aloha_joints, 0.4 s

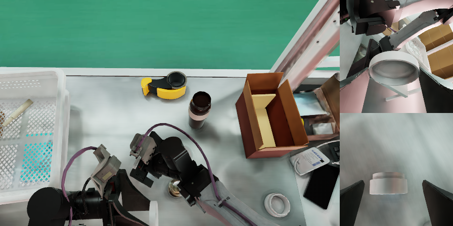R joints 37 94 50 13 -23 -14, 317 76 99, 40 78 -48, 89 -45 0, 87. L joints -6 53 30 25 85 -52, 153 41 263, -1 -100 0, -63 1 78, 72. Camera 149 0 786, 43 -3 -90, -6 -100 0
[-0.102, 0.930, 0.517, 0.439, 1.479, -0.915, 0.82, 0.637, 1.640, 0.869, 0.222, -0.405, -0.239, 1.00]

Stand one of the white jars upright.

[0.021, 0.614, 0.400, 0.234, 1.466, -0.914, 0.35, 0.660, 1.658, 0.807, 0.316, -0.374, -0.223, 1.00]
